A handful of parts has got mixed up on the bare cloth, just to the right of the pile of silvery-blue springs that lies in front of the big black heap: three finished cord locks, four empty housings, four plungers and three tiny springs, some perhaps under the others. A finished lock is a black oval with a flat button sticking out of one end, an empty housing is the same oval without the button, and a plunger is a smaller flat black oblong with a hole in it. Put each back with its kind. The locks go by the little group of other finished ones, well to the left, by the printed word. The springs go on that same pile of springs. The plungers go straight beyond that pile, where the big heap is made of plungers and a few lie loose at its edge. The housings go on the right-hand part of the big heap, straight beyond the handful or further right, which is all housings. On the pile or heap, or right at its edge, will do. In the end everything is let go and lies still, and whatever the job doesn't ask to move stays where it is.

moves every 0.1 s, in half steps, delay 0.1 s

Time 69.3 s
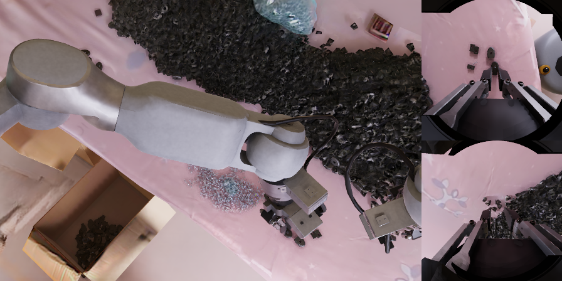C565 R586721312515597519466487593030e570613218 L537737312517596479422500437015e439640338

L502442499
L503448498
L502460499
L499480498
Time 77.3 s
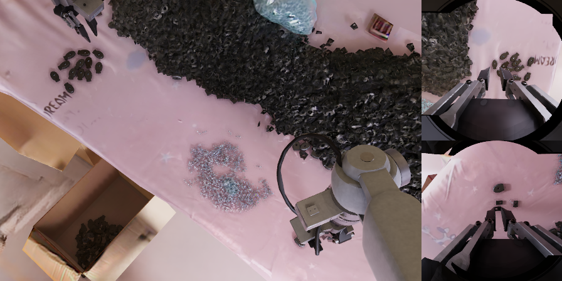C565 R553732307499600500463500593015e567620230 L427722422515598489442500419023e378623351

R499458506
R498478501
R498490501
hold
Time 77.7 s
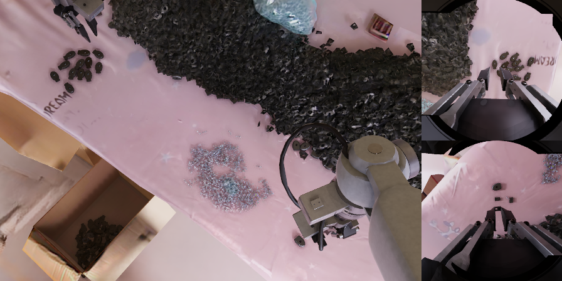C565 R553726308499600500463499593015e568617228 L427722422515598489442500419023e378623351

hold
hold
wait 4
R490498523506506501490
R478494547510512503490
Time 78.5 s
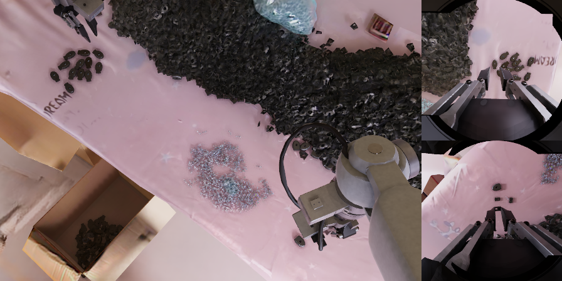C565 R553725309499600501464498593015e568617229 L427722422515598489442500419023e378623351

R457498582514520505490
R445502606518526507490
R440504617519528508490
R443506618518530511490
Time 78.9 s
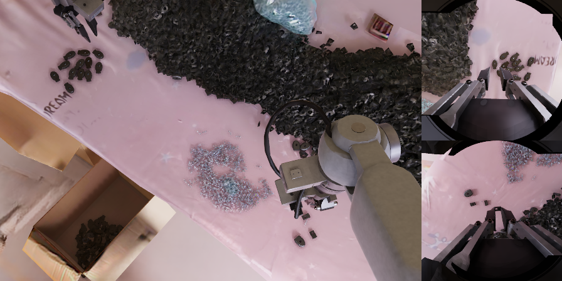C565 R543725326496599513480487597015e565620237 L427722422515598489442500419023e378623351

R442506619518530511490
R442508619518530511490
R440510620518530514490e456556558
R442512619518530517490e449560556
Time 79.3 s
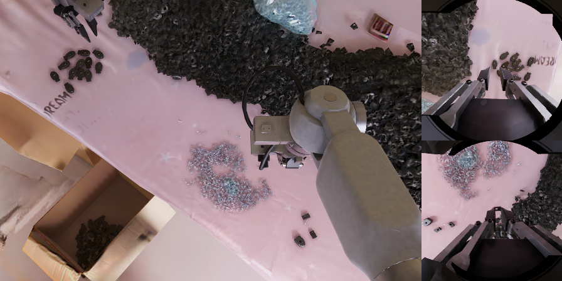C565 R531725351492596528503473596015e558627249 L427722422515598489442500419023e378623351

R442514619518530517490
R442514619518530517490
R446518611516526518490
R451522604513526518490
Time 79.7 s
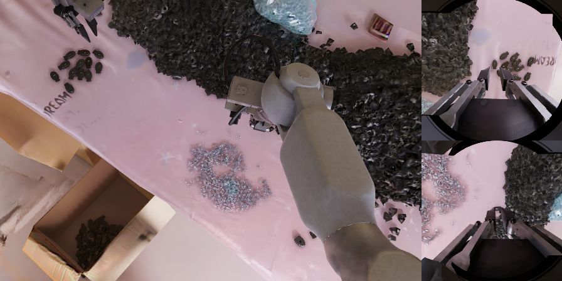C565 R518727377488590542527462589015e547637260 L427722422515598489442500419023e378623351

R469524576510520513490
R479526548506512508490
R497520520502508503514
R499508506500502503514
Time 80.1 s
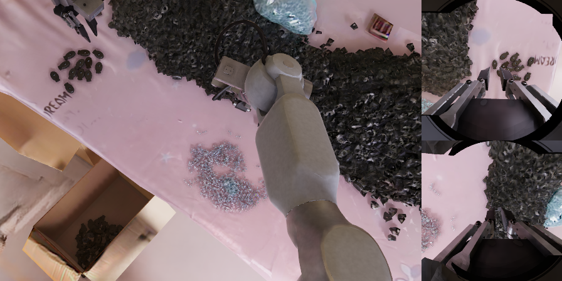C565 R512730391486586549540459582016e536643268 L427722422515598489442500419023e378623351

R498502501500500500512
hold
R494500502
hold
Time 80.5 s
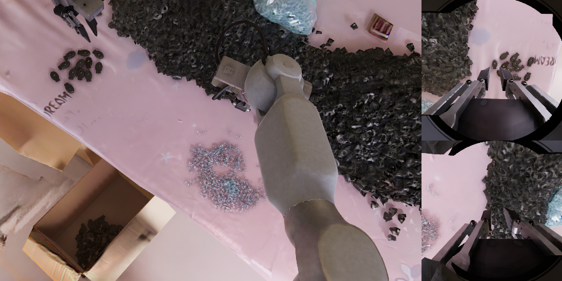C565 R512731391486586549541459582028e535643269 L427722422515598489442500419023e378623351

hold
hold
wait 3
R507488482496502501500
R512474466494506502500
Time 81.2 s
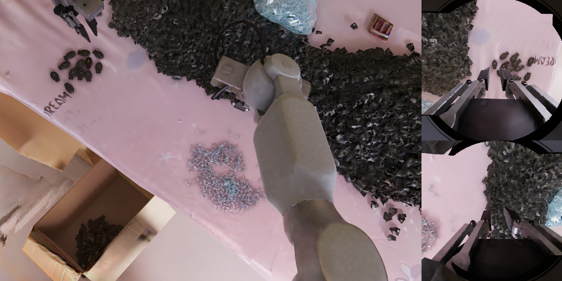C565 R511731390486586549541460582028e536643268 L427722422515598489442500419023e378623351

R530468430488512504500
R536472398481516504500
R540478383478518504500
R534480379480518503500
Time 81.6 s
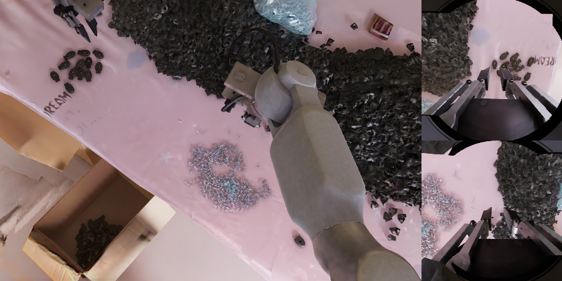C565 R519727374490591540550470581028e547640259 L427722422515598489442500419023e378623351

R535488374480518503500
R537492372478518504500
R537496372478520501500
R564498362474522492500e530300493
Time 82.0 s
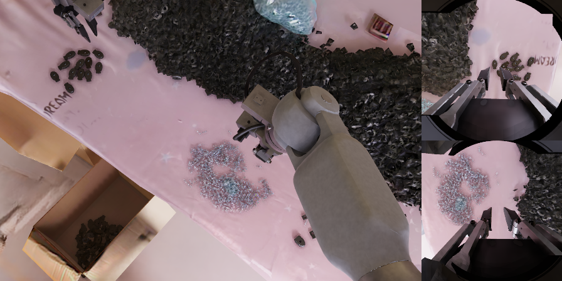C565 R524725351490596528562484577028e558629248 L427722422515598489442500419023e378623351

R578508341471526492500e514332482
R576510345473524490500e505374474
R557512362477520492500
R544512375479518496500
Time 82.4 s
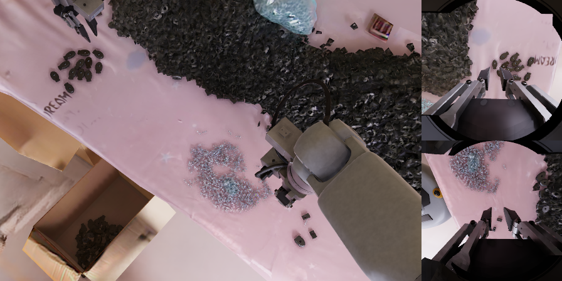C565 R536726324498599511575494566028e561599245 L427722422515598489442500419023e378623351

R532512406485514496500e494454489
R523512438490510497500e493468500
R508508471494504499500
R503502490
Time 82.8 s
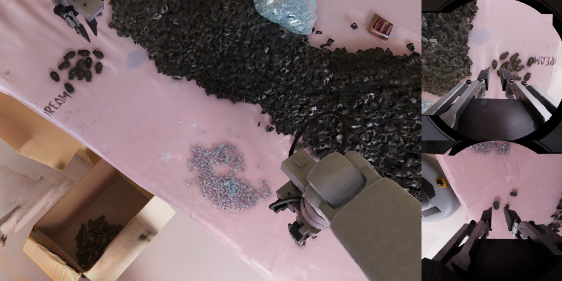C565 R542729307501600502580498560028e560591243 L427722422515598489442500419023e378623351

hold
hold
hold
R500512503
R498524504
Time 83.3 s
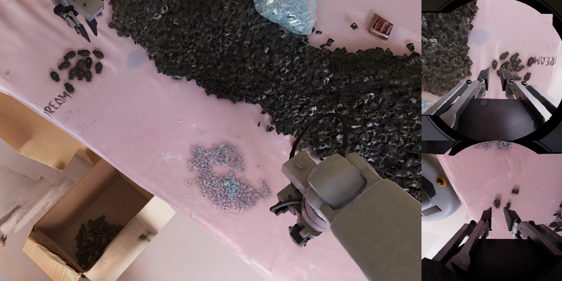C565 R542729307501600501580499560028e560591244 L427722422515598489442500419023e378623351

R497532500e484502532
R497532500e479494536
R506524498
R506518498
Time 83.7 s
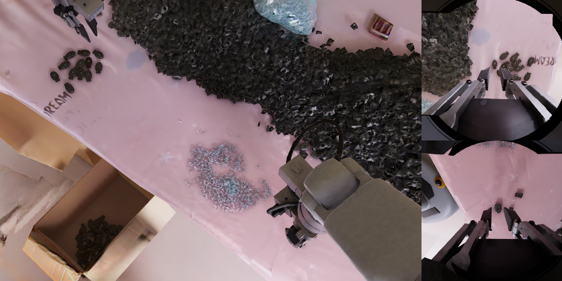C565 R542735307500600501580499560028e557591249 L427722422515598489442500419023e378623351

R502514499e480488527
R500512500e474480535
R507504500500500497472
R506502498500500497472
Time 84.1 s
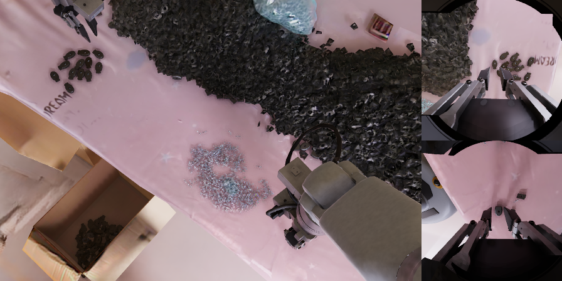C565 R542737307500600501580499559023e554590253 L427722422515598489442500419023e378623351

R502500499500500500483
R498500497498500501485
R499500498500500500485
R501500502500500500485
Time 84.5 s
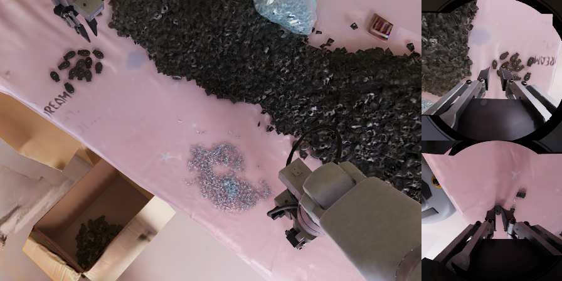C565 R542737307500600501581499559015e554590253 L427722422515598489442500419023e378623351

R499486498
R500472500
R500456500e480450503
R500446497e472438503
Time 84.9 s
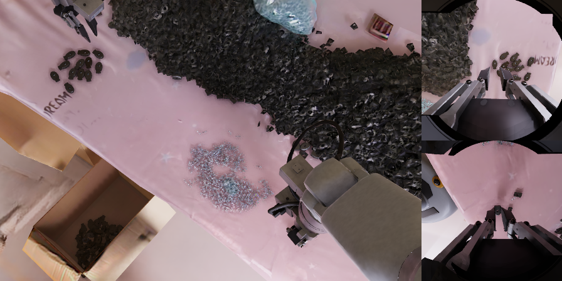C565 R542734307500600501581499559015e553587253 L427722422515598489442500419023e378623351

R503452498
R500464497
R496484495
R498496497e488488507
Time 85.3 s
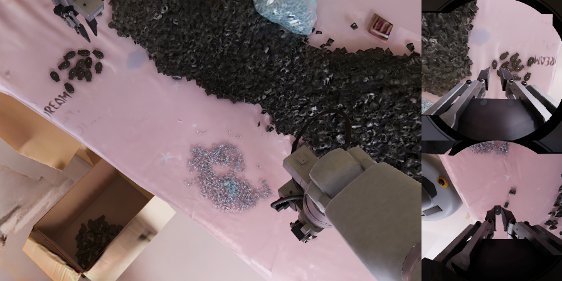C565 R542725307501600501580499559015e550578253 L427722422515598489442500419023e378623351

R498502497e489492508
R500500497
hold
hold
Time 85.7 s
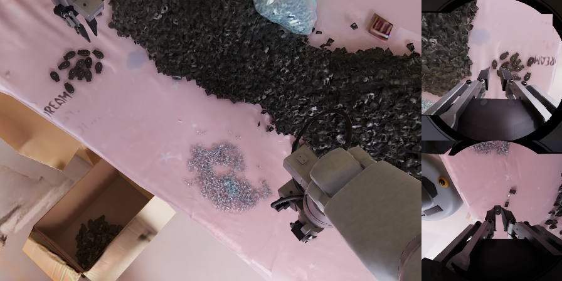C565 R542725307500600501581499559015e549577254 L427722422515598489442500419023e378623351

hold
R514500519
R533500540500502500490
R562504576502506499490
R580510597502508499490
R593514610502508496490
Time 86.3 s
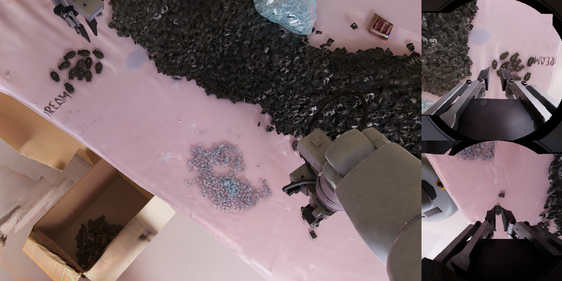C565 R549725316499600500582501557015e547582258 L427722422515598489442500419023e378623351

R595516614504508495490
R593518610504508495490
R590520603502508496490
R569520578502506496490e477618532
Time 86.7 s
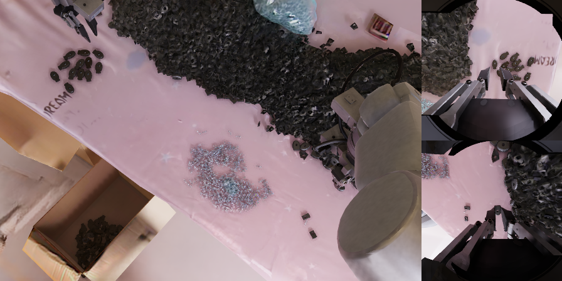C565 R565729337499600500585501553015e543599269 L427722422515598489442500419023e378623351

R553520558504504495490e482604519
R522510533504504499514
R509502516504500499507
R504496505502500499505
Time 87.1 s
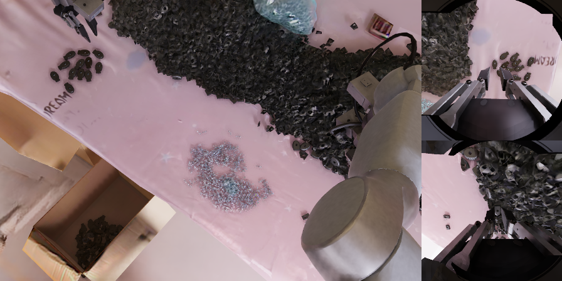C565 R573733346500600501586499551019e539616274 L427722422515598489442500419023e378623351

R504498502
hold
hold
hold
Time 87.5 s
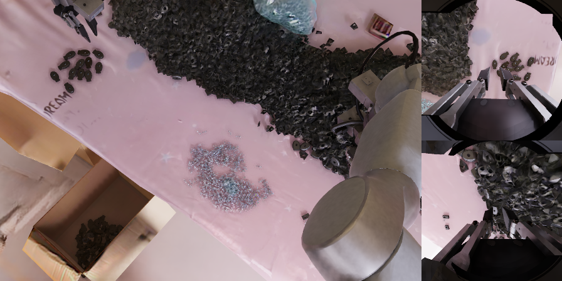C565 R573732346501600501586499551022e539615273 L427722422515598489442500419023e378623351

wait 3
R492488489
R484474475
R460470443500504503500
R440476417500508503500
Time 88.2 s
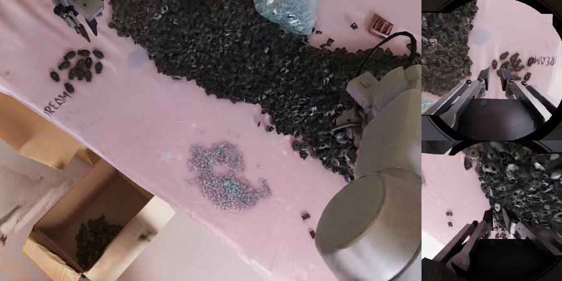C565 R572729343503600502586497550022e542608270 L427722422515598489442500419023e378623351

R418488394498506507500
R410496387498506507500
R416502391498506504500
R419508398498504504500
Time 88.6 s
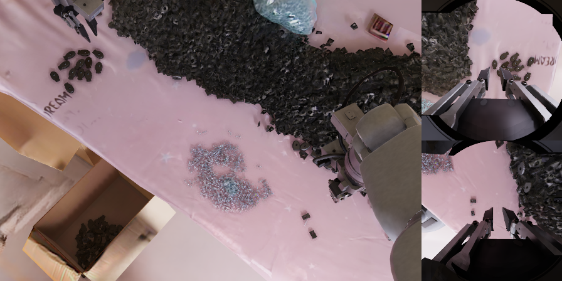C565 R560727324502600502589497545022e551591257 L427722422515598489442500419023e378623351

R436512428
R456514451498502504500e497478492
R479506478e489482506
R498500491
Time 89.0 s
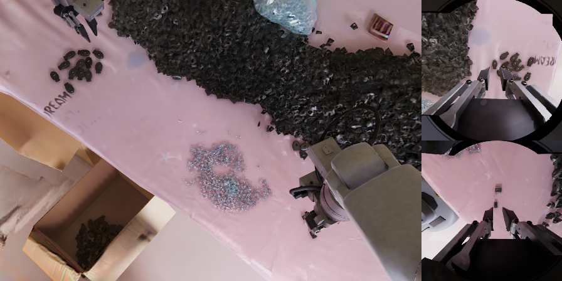C565 R550729311500600501590499543022e555586251 L427722422515598489442500419023e378623351

hold
hold
hold
R497510502
R497524502
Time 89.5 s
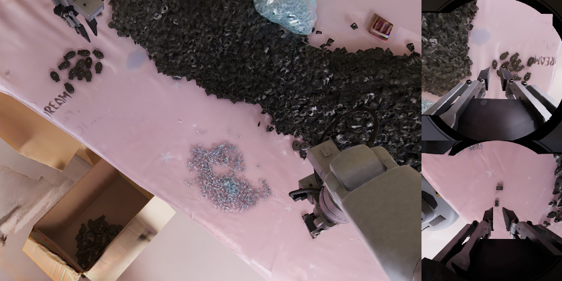C565 R550729311501600501590499543022e554586252 L427722422515598489442500419023e378623351

R497532500
R498532501e476502535
R500524503e470494540
R508518497
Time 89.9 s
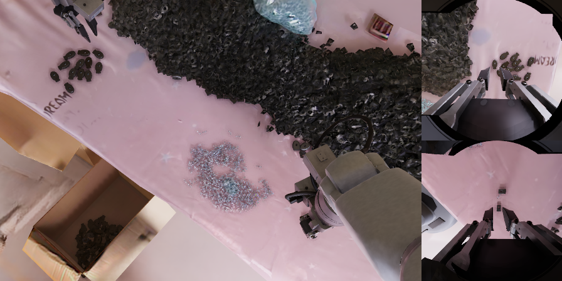C565 R549735311500600501590500543022e552588255 L427722422515598489442500419023e378623351

R509512498
R502512499
R500506500500502500478e490498513
R500502500500502500478e488494511
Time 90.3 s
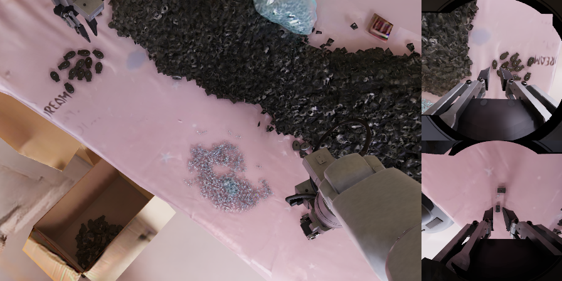C565 R549738311500600501591499542017e550588258 L427722422515598489442500419023e378623351

R504502499500500497487
R503500500502500499493
R497500500500500500493
R499500498500500500493
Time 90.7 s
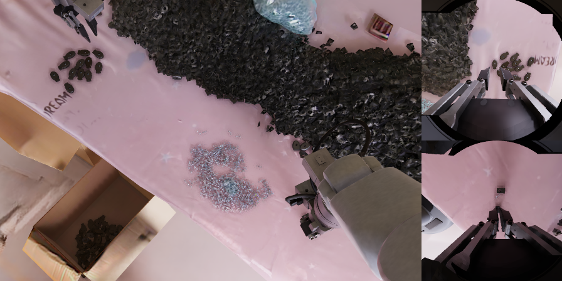C565 R550738311501600501591498542008e549587259 L427722422515598489442500419023e378623351

R499486498
R500472500
R503456500
R502446499
R502452499
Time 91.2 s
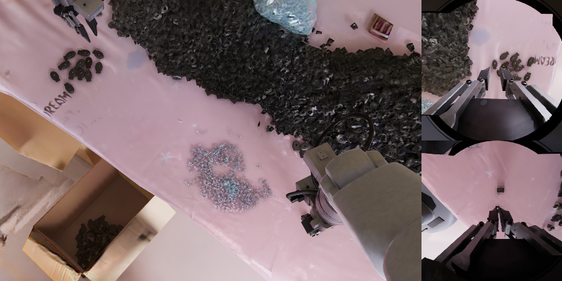C565 R549731311501600501591499542008e548583258 L427722422515598489442500419023e378623351

R502464499e483464500
R502484496e485478506
R503494498
hold
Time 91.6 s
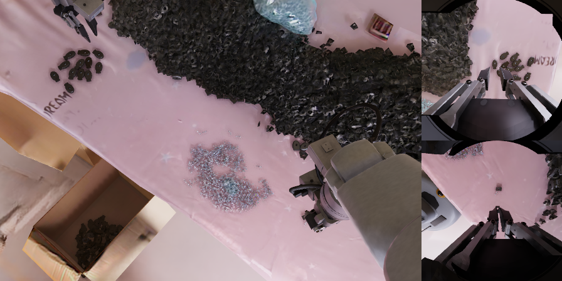C565 R550725311501600501591498542008e546577257 L427722422515598489442500419023e378623351

hold
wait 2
R486498525504500502493
R474496549510500503493
R457496590519500506493
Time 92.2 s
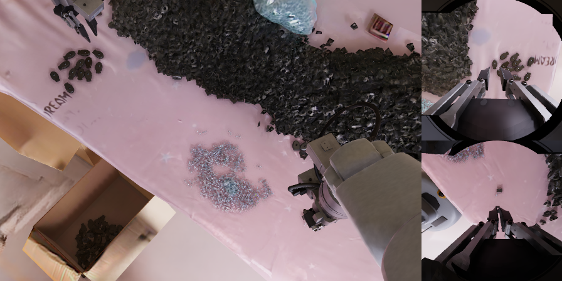C565 R548725313500600503591499542008e546578258 L427722422515598489442500419023e378623351

R446500611523500508493
R437502622523498508493
R436504625523500508493
R438504627526500508493e504558522
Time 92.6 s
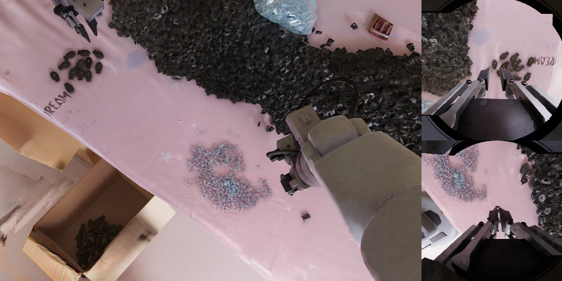C565 R537725335495598518591497542008e544583262 L427722422515598489442500419023e378623351

R438506627526500508493e509566518
R436506625524502509493
R439506628526500508493
R437508630526500508493e487582530
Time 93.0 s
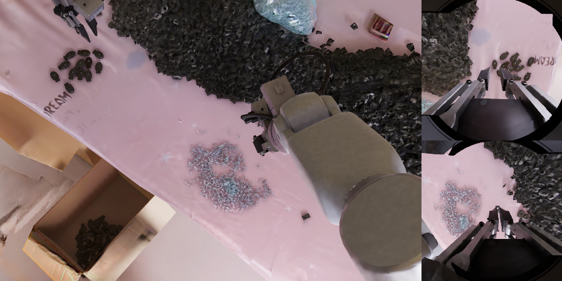C565 R523725360489593536591494541008e543595268 L427722422515598489442500419023e378623351

R441512624526502508493e486594525
R442514619524502509493
R444516615523502508493
R465518586516502505493e470580520
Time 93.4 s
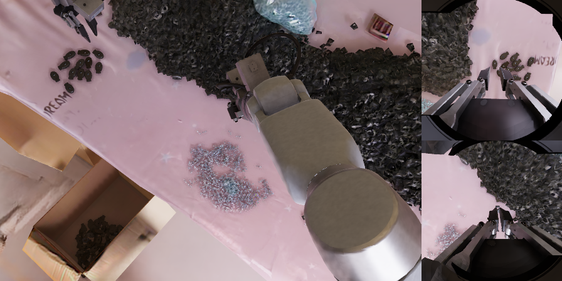C565 R510728385484584551591493540008e538611274 L427722422515598489442500419023e378623351

R482520556510502503493e482572506
R499510528505504504514
R500502510503502500509
R504500502502500499506
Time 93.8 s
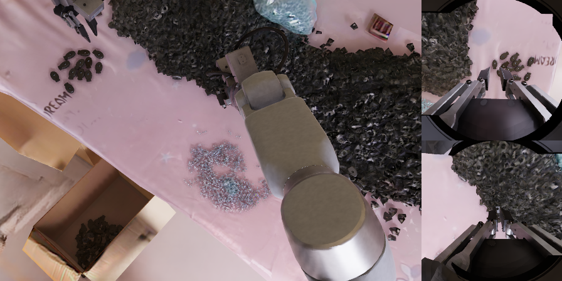C565 R506731394483580557592492539012e534622277 L427722422515598489442500419023e378623351

hold
hold
hold
hold
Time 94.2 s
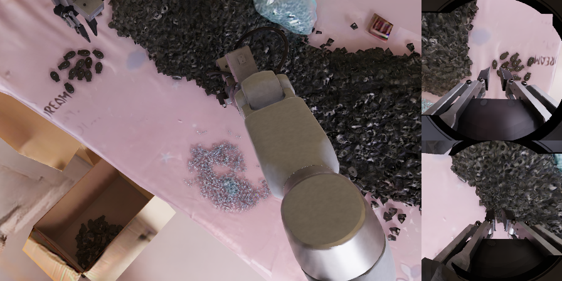C565 R506730394483580557592491539016e535621276 L427722422515598489442500419023e378623351

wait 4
R508486487497500500500
R515474474493500498500
R535468444486500495512
R545474414481500494512e555456456
R557484392477500492508e559456448
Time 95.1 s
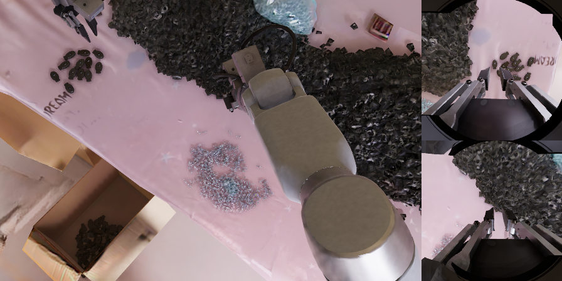C565 R512727386485585551591492540022e540615273 L427722422515598489442500419023e378623351

R552486389475500494500
R550490390474498492500
R558496387474498492500
R559500386474498492500
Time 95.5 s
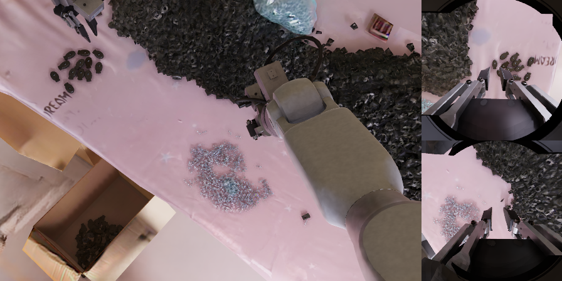C565 R523725363490593535591495541027e549605263 L427722422515598489442500419023e378623351

R561500384476500491500
R559504386476500491500e506444478
R560506383473498490500e498442487
R561508392474498489500
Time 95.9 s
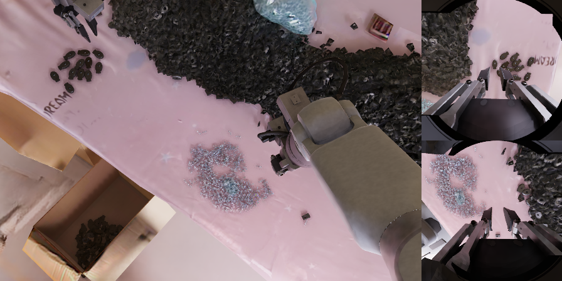C565 R536726340495598517591497542027e553596257 L427722422515598489442500419023e378623351

R556510398477500492500
R542514423484500495500
R530514450489500496500e481474514
R512506476493500498500e478476521
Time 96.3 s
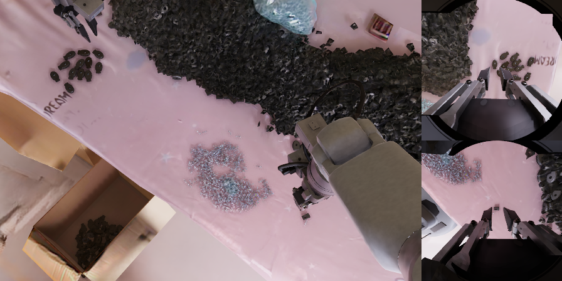C565 R545729322500600503591499542027e554591254 L427722422515598489442500419023e378623351

R508498491
hold
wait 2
R502512499
R500526500
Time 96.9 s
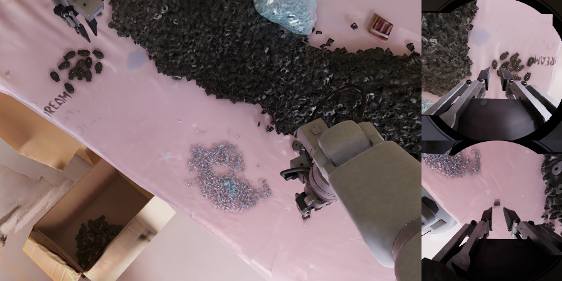C565 R547729320501600501590499543027e551589257 L427722422515598489442500419023e378623351

R500534500e480508527
R500532500e476504531
R506524498
R506518498
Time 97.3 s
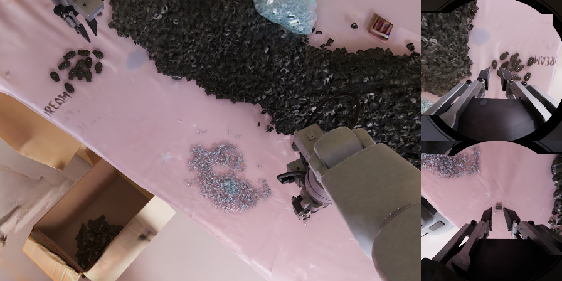C565 R546735320501600501590499543027e549591261 L427722422515598489442500419023e378623351

R503514500
R501512502e483498518
R501506502500500500473e483494518
R503502500500500500473
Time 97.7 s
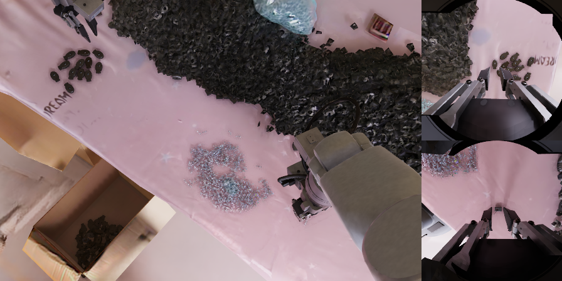C565 R546738320500600501590499543021e547592263 L427722422515598489442500419023e378623351

R504502499500500500484
R503500500500500500486
R503502500500500500486
R503500500502500499486
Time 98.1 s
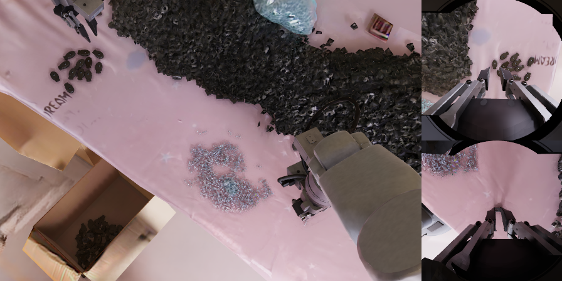C565 R547738320500600501590499543015e546591264 L427722422515598489442500419023e378623351

R500488500
R499474498
R501454502
R500444500
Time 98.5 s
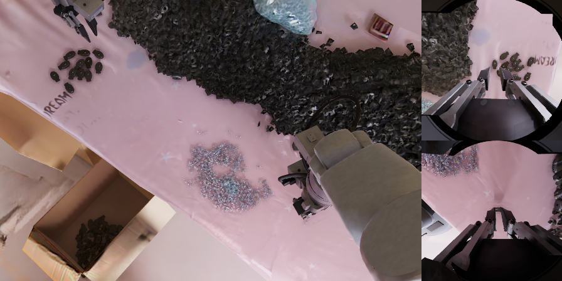C565 R547734320501600501590499543015e546588263 L427722422515598489442500419023e378623351

R500450500e485456496
R497462500e481464502
R499482498
R499494498
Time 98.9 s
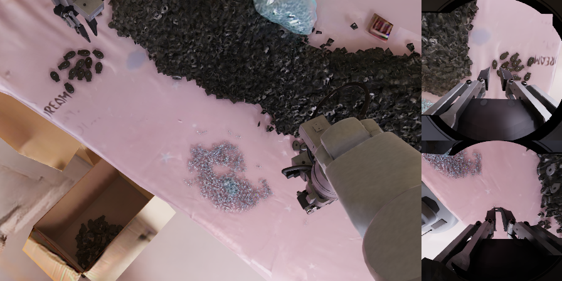C565 R547726320501600502590498543015e544581261 L427722422515598489442500419023e378623351

hold
hold
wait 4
R489498526504502502490
R477496550510506503490
